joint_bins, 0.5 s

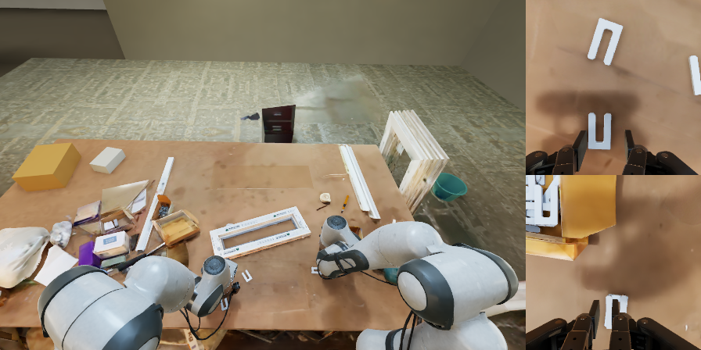R joints -23 5 33 -153 -18 155 118, 402 -278 69, -1 -9 -100, -100 3 1, 17. L joints -23 -3 -10 -171 -2 168 -52, 265 177 48, 1 0 -100, 34 -94 1, 44. Camera -49 50 1151, 69 -4 -73, -3 -100 2

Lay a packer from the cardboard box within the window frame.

111 117 124 149 164 98 74 39 129 152 129 160 146 119 96 126
